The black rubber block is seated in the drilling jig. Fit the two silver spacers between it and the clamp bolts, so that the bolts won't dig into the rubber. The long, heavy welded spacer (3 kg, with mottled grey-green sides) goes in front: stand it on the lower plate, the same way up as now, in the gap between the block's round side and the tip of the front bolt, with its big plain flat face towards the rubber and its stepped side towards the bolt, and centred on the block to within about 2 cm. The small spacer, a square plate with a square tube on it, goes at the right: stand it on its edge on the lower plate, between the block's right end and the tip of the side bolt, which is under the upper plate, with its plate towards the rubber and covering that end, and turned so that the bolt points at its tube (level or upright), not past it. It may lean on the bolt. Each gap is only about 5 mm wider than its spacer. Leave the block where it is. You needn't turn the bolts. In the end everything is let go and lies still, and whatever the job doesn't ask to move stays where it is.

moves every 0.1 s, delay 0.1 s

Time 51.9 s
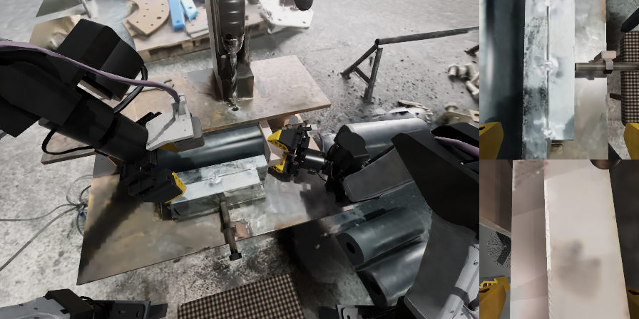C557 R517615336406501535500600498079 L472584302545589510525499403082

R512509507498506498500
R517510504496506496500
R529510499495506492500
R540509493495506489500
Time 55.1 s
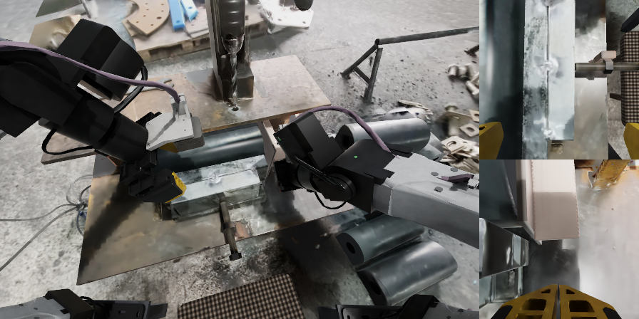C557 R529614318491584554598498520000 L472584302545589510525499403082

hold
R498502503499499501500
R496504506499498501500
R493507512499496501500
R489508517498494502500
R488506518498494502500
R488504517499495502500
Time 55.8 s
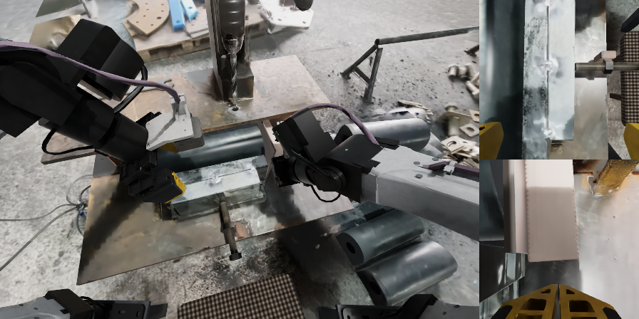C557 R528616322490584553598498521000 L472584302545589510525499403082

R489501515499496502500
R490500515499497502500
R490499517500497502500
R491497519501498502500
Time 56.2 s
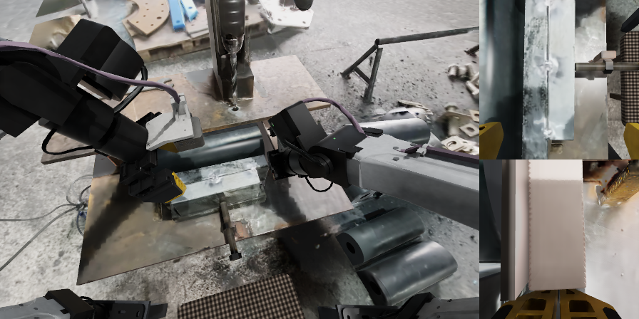C557 R526618328489585551597498524000 L472584302545589510525499403082

R492496516501498502500
R493495514501499502500
R493494511502499503500
R494493511503499503500
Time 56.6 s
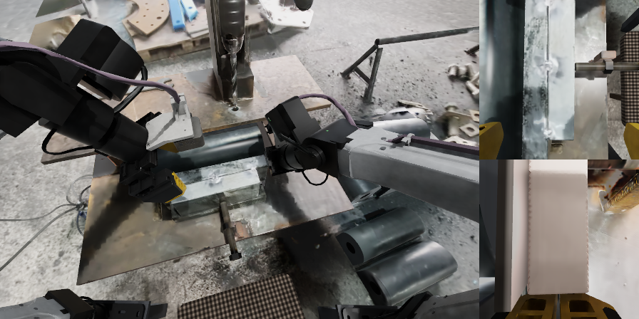C557 R525619330489586549597498525000 L472584302545589510525499403082

R496489505503499503500
R497486500503500503500
R500479489503500503500
R503472479504500503500
R505459471504500503540
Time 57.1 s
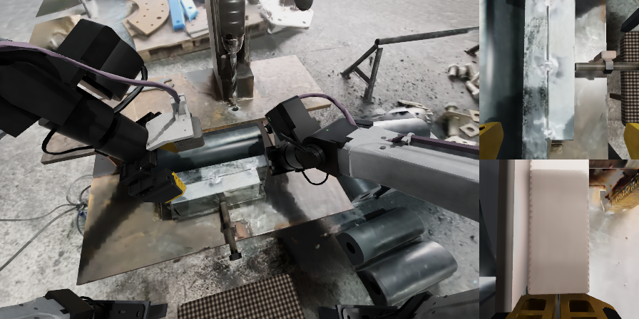C557 R526618329488586550597499525000 L472584302545589510525499403082

R507456467502500502540
R504454467500500502540
R502448472501500502518
R498449481503500504508
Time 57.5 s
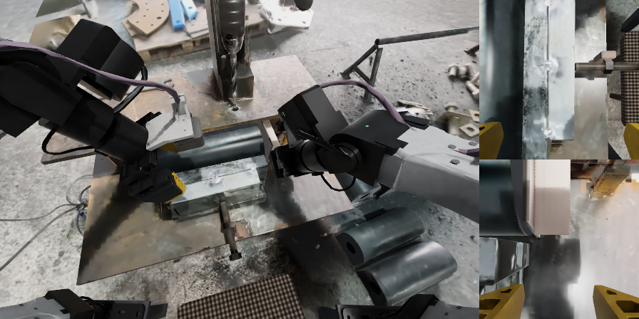C557 R530605320490587549597497525052 L472584302545589510525499403082

R497454486505501505500
R497472490503501504500
R496485492502500503500
R496491493
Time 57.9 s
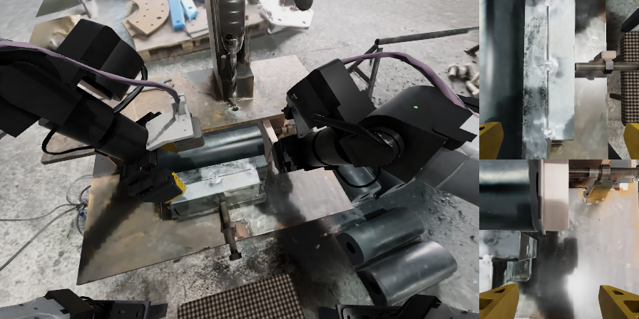C557 R530594317488585551597499525056 L472584302545589510525499403082

R497492493
R497492493
R497492493
R497493494
R498495496
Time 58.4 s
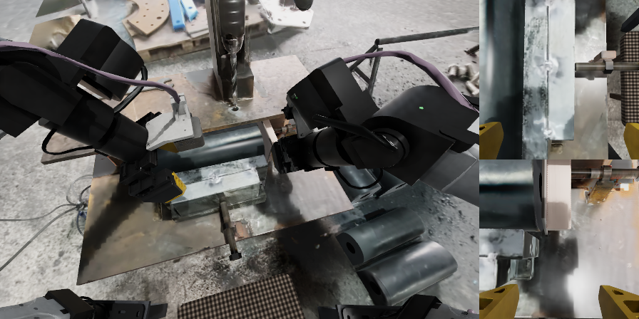C557 R529593316487585552597500525056 L472584302545589510525499403082

R499498498
hold
hold
hold
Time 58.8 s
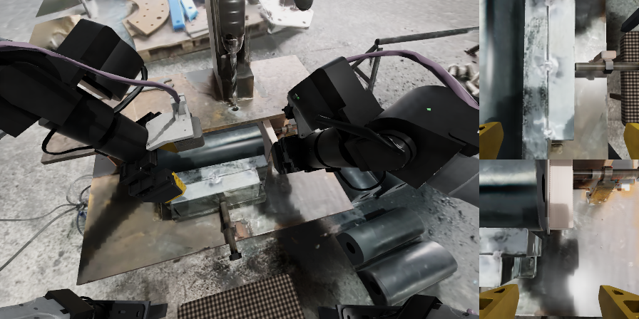C557 R529592315486584552597500525056 L472584302545589510525499403082

hold
hold
hold
hold
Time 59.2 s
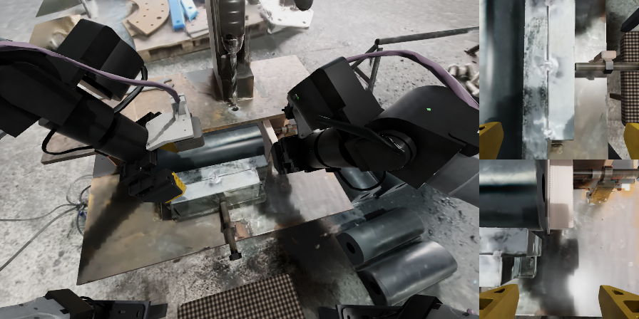C557 R529592315486584552597500525056 L472584302545589510525499403082

hold
hold
hold
hold
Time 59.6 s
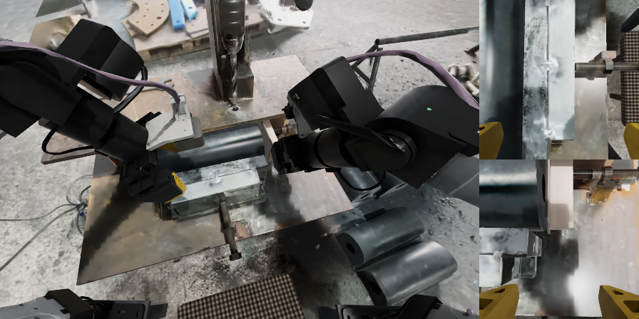C557 R529592315486584552597500525056 L472584302545589510525499403082

hold
hold
hold
hold
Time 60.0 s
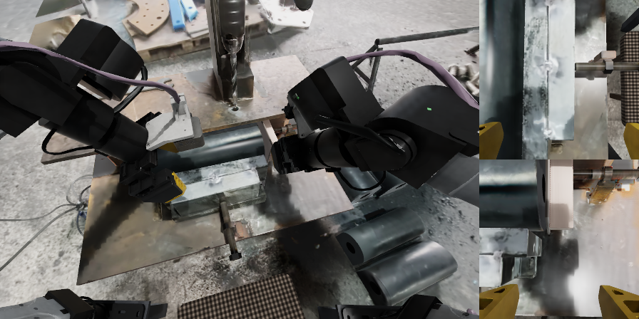C557 R529592315486584552597500525056 L472584302545589510525499403082

done
